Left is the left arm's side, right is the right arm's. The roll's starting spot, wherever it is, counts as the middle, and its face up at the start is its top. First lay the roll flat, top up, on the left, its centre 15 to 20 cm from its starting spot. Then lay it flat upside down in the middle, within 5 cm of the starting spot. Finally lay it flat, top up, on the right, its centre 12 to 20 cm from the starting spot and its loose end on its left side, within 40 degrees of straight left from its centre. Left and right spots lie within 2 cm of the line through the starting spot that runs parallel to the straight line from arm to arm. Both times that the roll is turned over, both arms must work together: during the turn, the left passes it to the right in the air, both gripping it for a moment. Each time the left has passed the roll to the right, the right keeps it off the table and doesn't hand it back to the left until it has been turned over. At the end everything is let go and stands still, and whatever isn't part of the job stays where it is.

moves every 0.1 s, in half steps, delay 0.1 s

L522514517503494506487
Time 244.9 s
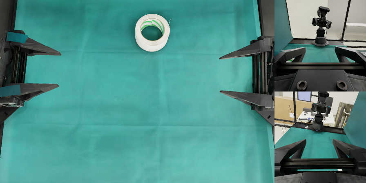C579 R549622282400500499499484599066 L465622285600502501499504600065

L544528534504488513487
L538520531505490511492
L542510534508490517500
L548512535511492526500
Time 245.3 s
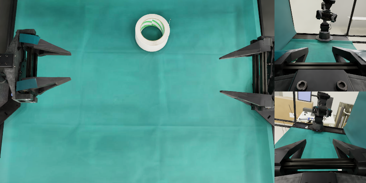C579 R549622282400500499499484599066 L471628289599511506494501600053

L555520542513492536500
L557522544513492540500
L557524544511494540500
L557522542509494540500
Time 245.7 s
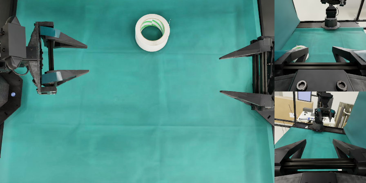C579 R549622282400500499499484599066 L479634295594532512490493599053

L555522544509498542500
L555524544507498541500
L555524544503498541500
L555524542503500541500
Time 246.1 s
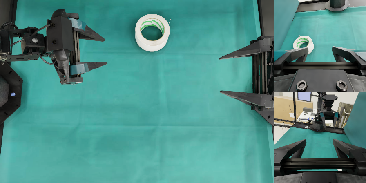C579 R549622282400500499499484599066 L488641302581556515491485599053

L555524542505502541500
L555522544503504539500
L555524544503504539500
L553524543501504538500
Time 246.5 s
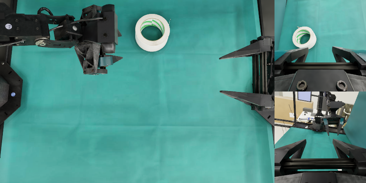C579 R549622282400500499499484599066 L497650310560578515499482598053

L553524541499506540500
L551524541499508540500
L549526541497508538500
L547528539495510538500
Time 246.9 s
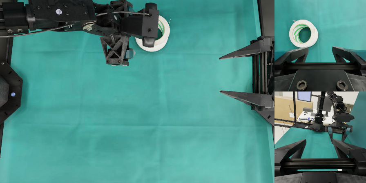C579 R549622282400500499499484599066 L506659316537592511508485599053

L545528538493510537500
L544528536491510535500
L531506524495506520500
L524502519496504516500
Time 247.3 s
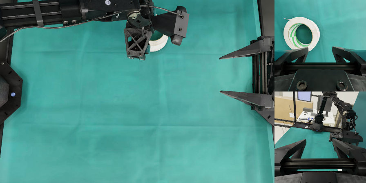C579 R549622282400500499499484599066 L511668321516599506516492598053

L524502517494504513500
L524506517494506513500
L522500517495504509500
L516494514
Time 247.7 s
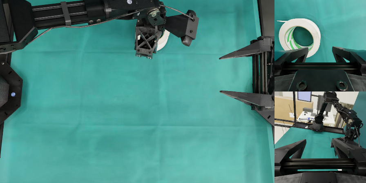C579 R549622282400500499499484599066 L515675323502600501520499598053

L513488510500502498500
L511486510
L511484508501502496500
L513484508
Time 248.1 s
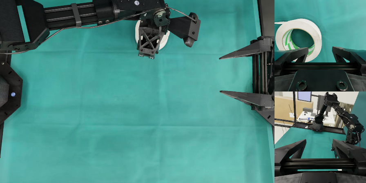C579 R549622282400500499499484599066 L515679324499600500520500598053

L511484508
L511480508501500494500
L511474508501500494500
L511468508501500494500
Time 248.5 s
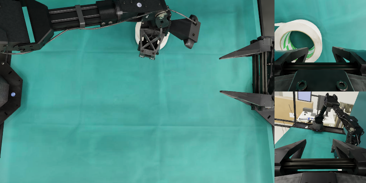C579 R549622282400500499499484599066 L515681324498600499520501598053

L509466507501500492500
L509466505503500492500
L509466507503500492500
L507468505503500492500
L505470505501500494500
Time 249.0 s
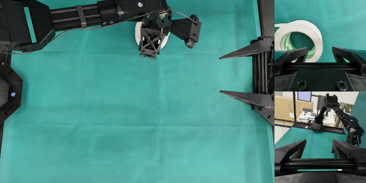C579 R549622282400500499499484599066 L516681324498600499520501598053

L506472503501502494500
L502482502
L502490500
hold
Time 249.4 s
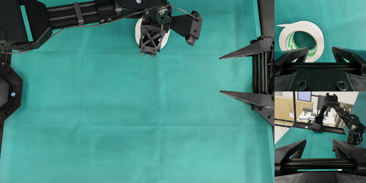C579 R549622282400500499499484599066 L516677325500600500521500598053

hold
hold
L502516500
L500530500
L500544500
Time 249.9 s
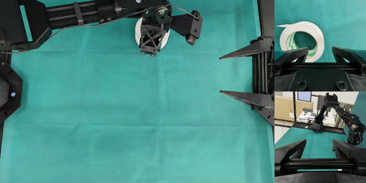C579 R549622282400500499499484599066 L517677325502600501521499598053

L494558497
L490566497
L488574496499498508500
L488570496497498508500
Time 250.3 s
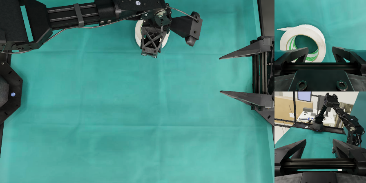C579 R549622282400500499499484599066 L518682326504600501521498598053

L489566494497500508500
L489552494497500508500
L487544494497498508500
L486538496499500508500
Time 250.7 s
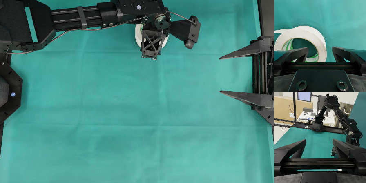C579 R549622282400500499499484599066 L518685326504600501521498598053

L484538496499500508500
L487536494497500508500
L487534494497498510500
L490526497497498508460
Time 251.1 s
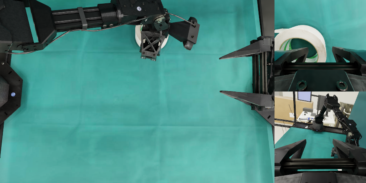C579 R549622282400500499499484599066 L518688326502600501521499598053

L494514497499500504460
L498504498500500500461
L498504498500500500480
L498502500500500500482
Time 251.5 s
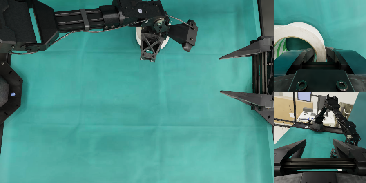C579 R549622282400500499499484599066 L517690325501600500521500598019

L498504500500500500482
L498504500500500500482
L498480500
L496456499500496500490
L468436500500482500490
L447416503503468496490
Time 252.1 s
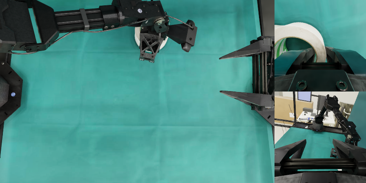C579 R549622282400500499499484599066 L515689325498600499518501598019

L432418507503462494490
L424432512503460492490
L440452512503470494490
L440462508503470494490
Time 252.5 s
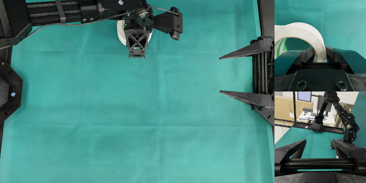C579 R549622282400500499499484599066 L501680325498600499494501600019

L433470505503466494490
L447474505503474494490
L442482508503472494490
L437490506503468494490
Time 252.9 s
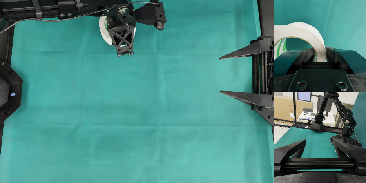C579 R549622282400500499499484599066 L491679325499600499477501597019

L447490505503472494490
L463506505503478496490
L473516504503482496490
L477522503503484496490
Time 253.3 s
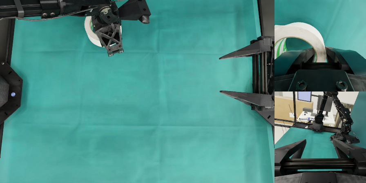C579 R549622282400500499499484599066 L482682325499600499462501592019

L485512506503490496490
L493508505503494496490
L499508504
L501510504
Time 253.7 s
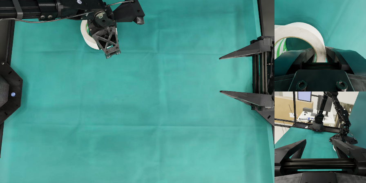C579 R549622282400500499499484599066 L480686326500600500458501591019

L501512504
L500512502
L500516502
L498518502
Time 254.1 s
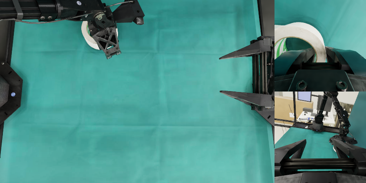C579 R549622282400500499499484599066 L481687326502600500458501591019

L498518502
L498514502
L498510500
L498506502
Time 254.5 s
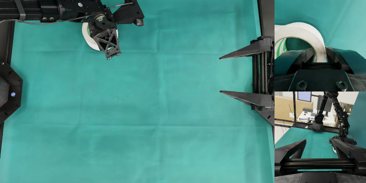C579 R549622282400500499499484599066 L481689326502600500458501591019

L498506500
L498506502
L498506502
L498504502500500502534
L500502500500500500534
L500500502500500500527
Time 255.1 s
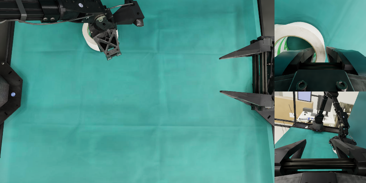C579 R549622282400500499499484599066 L481689326501600500458500591044

L500500502500500500508
L500500500
hold
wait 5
L500500500500500500460
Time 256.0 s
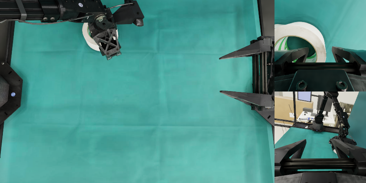C579 R549622282400500499499484599066 L481690326501600500457500590051

L500500500500500500460
L500500500500500500462
L500500500500500500481
L498500500500500500482
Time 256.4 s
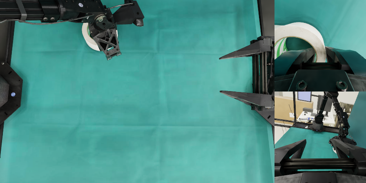C579 R549622282400500499499484599066 L481690326501600500457501590019

L500500500500500500482
L500500500500500500482
L500472500502500498490
L502444498503502494490
L509422491511506479490
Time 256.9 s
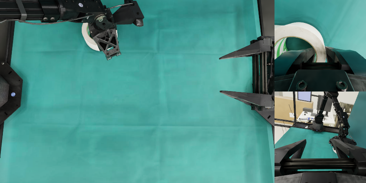C579 R549622282400500499499484599066 L480689326500600500457500590019

L520406485519508464490
L524412475522512457490
L527424461522514455490
R496508503500502500487 L528436455520516454490
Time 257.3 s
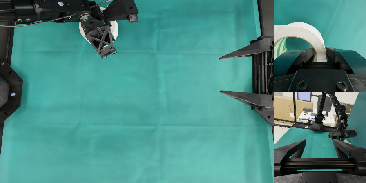C579 R549622282400500499499484599066 L482675323521597510462499592019

R489516507500502500487 L529440451518516454490
R483530510498504500492 L529446449516516454490
R478536513496504499500 L531448448514518453490
R473542519494506499500 L534452446512518453490
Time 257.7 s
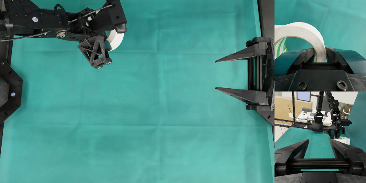C579 R547625283400499500500484599053 L486668316543589515469499595019

R471548522494508499500 L534454444512518453490
R467550522492508499500 L534460440512518453490
R465550520492506499500 L535460438513520451490
R465548521490506501500 L535460438511520451490
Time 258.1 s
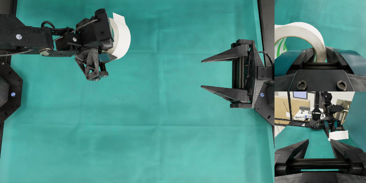C579 R541634287400500504504488599053 L492662306568572515479499598019

R465548523492506501500 L535462438509520451490
R461546523492506501500 L535464438507518450490
R459542521492506501500 L533464436505518450490
R453532520492506503500 L531470436504518452490
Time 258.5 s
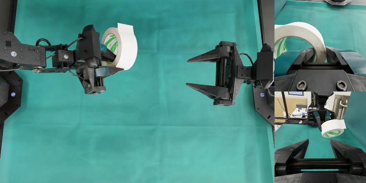C579 R535643290400502507507492599053 L497657298584552511487500599019

R451530520491504505500 L531476436504518454490
R451522520491504505500 L531482436502518454490
R451516518493504505500 L529482433502518454490
R458508513495502505500 L527484435502516458490
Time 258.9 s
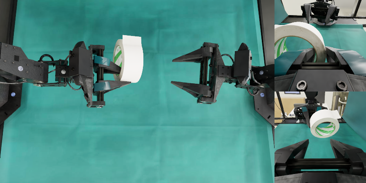C579 R527650293400503509509497600053 L502653287596527503497500600019

R466500510496502503500 L524484443499514462490
R476496511 L519488452500512468490
R485492506 L510492471499508480490
R489492507 L510490473500508486490
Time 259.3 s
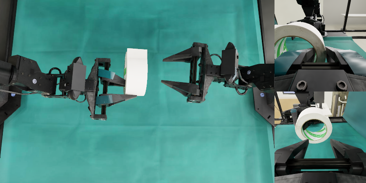C579 R522652294400502510510499600053 L506652279600508496504501600019

R491490505 L511488475499506490490
R491490505 L514486472499506490490
R491492505 L514484472499506490490
R491490505 L512486473499506492490
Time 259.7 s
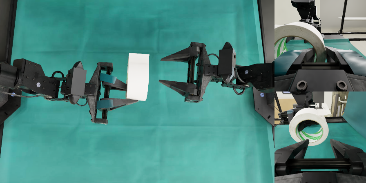C579 R520652294401502510510499600053 L507652276600504492508501600019

R493490505 L513486478499506492490
R493490505 L513486476499506492490
R493490505 L511486479501504492490
R495490505 L506486483501504492490
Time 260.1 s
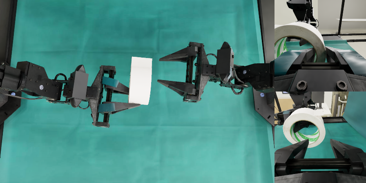C579 R520653294401502510510499600053 L508651273600502490510501600019

R497488504 L504488488501502494490
R497488504 L505486493501502494490
R497488504 L505488493
R497488504 L505488493501502494490
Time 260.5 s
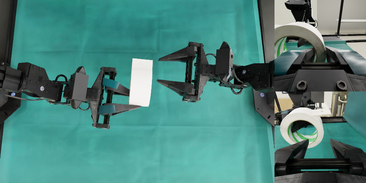C579 R519653294401503510510499600053 L509651273599501490510501599019

R499490504 L503492492
R500490502 L501494492
R500490500 L501498496
R500494500
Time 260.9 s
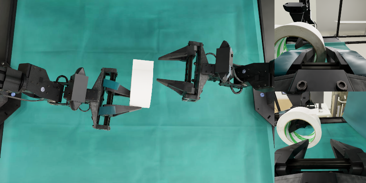C579 R519652295401502510510500599053 L509650272599499489511500599019

hold
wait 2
R482496498
R466494495
R469500494
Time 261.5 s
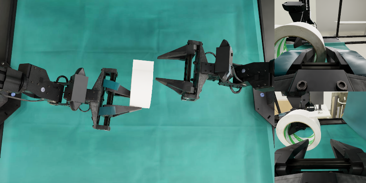C579 R517650295401500511511500599053 L509650272599499489511500599019

R471508492
R471512492
R471512494
R474512495
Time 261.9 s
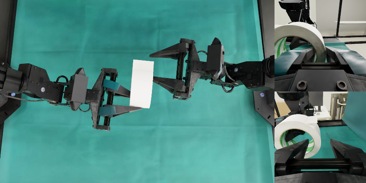C579 R512649296401500511511500599053 L509650272599499489511500599019

R483512492
R485510492
R485510492
R481512493
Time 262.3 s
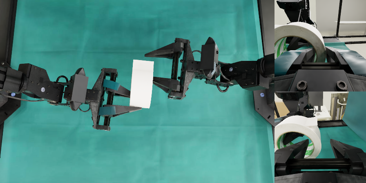C579 R509649296401500511511500599053 L509650272599499489511500599019

R481512493
R487512492
R493510493
R495510491
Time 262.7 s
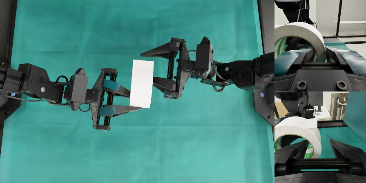C579 R507649296401500511511500599053 L509650272599499489511500599019

R497510492
R497510492
R499512492
R499508494
R499506496500500500460
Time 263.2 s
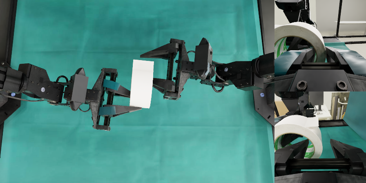C579 R507650295401501511511500599053 L509650272599499489511500599019

R498502498500500502460
R500500498500500502461
R500498502500500500479
R499498504500500500480
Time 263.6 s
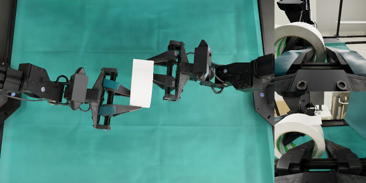C579 R507651294401501510510500599022 L509650272599499489511500599019

R499498504500502500480
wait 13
L498500498500500500534
L500498498500500500534
L498502500500500502527
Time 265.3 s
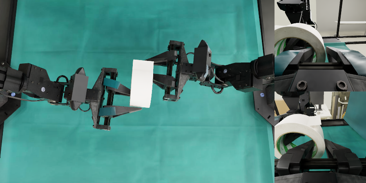C579 R507651295401502511511499599021 L509650272599499489511500599034

R500498500498498502481 L497502504500500502508
R526500501498500502481 L473502506
R550500505498502502481 L448500511
R557504526491508489490 L425504518497496506500
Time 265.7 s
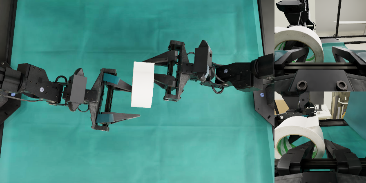C579 R508651295401501511511499599020 L507649271599499488512500599051

R550506547485512478490 L416508525496494512500
R534508547487512478490 L435508521496496512500
R528512546483512474490 L452516524495494522500
R525516542478512469490 L463520531494490531500
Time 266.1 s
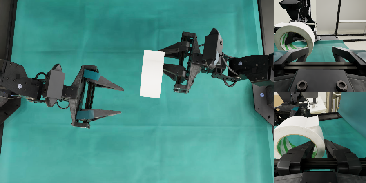C579 R515652303403514517518506598020 L495648273599504489511502599051

R522516543477514465490 L465522538493488537500
R519510551477518465490 L466524540490486541500
R515506551476520467490 L470526542490486541500
R513508550474520466490 L472526541491486539500
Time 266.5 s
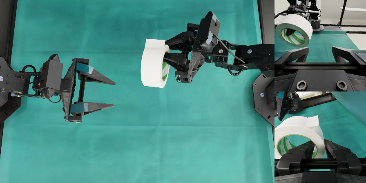C579 R519655309409536522528513595020 L491650278597522494505507600051

R514510548474522468490 L476522541491484537500
R513508552476522469490 L479516539491484537500
R511508550476522469490 L483514538489482535500
R511508550476522470490 L483514540489482535500
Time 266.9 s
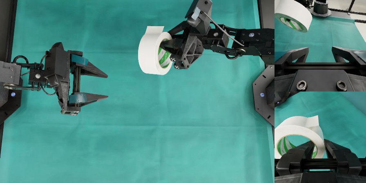C579 R522658319424560526546521586020 L486653284589545501493513599051

R509514550476524469490 L485512538487482535500
R510522548474524466490 L484512540489482535500
R510524548476522467490 L484512540488480533500
R512526546476524467490 L484512540488478533500
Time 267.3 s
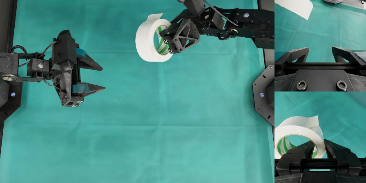C579 R524661327441576525562523575020 L483655290578562505481516597051

R510530546474526468490 L485514538490478533500
R510532544474524468490 L484514540489480535500
R511534542474524466490 L484516540489480535500
R509536540474524466490 L484518540489478535500
